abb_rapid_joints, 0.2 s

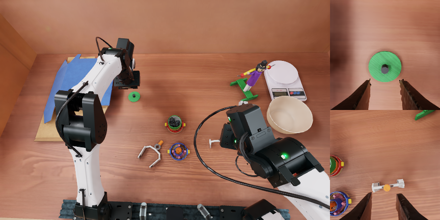R joints 27 60 54 -54 15 32, 247 -175 206, 55 -3 -84, -15 -99 -7, 28. L joints -7 132 113 -60 -2 -10, 494 201 83, 20 2 -98, 6 -100 -1, 33. Camera 49 6 752, 44 5 -90, 3 -100 -4
T_ROB_R: MoveAbsJ [27.4,60.2,54.2,-54.4,15.1,32.2], vmax, fine, tool0;
T_ROB_R: g_MoveTo 27.6;
T_ROB_L: MoveAbsJ [-7.3,132.4,113.3,-59.6,-2.4,-9.5], vmax, fine, tool0;
T_ROB_L: g_MoveTo 32.6;

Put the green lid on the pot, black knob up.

T_ROB_R: MoveAbsJ [15.4,44.8,48.5,-54.4,8.7,10.9], vmax, fine, tool0;
T_ROB_R: g_MoveTo 26.9;
T_ROB_L: MoveAbsJ [-6.7,133.6,112.6,-59.6,-1.2,-9.1], vmax, fine, tool0;
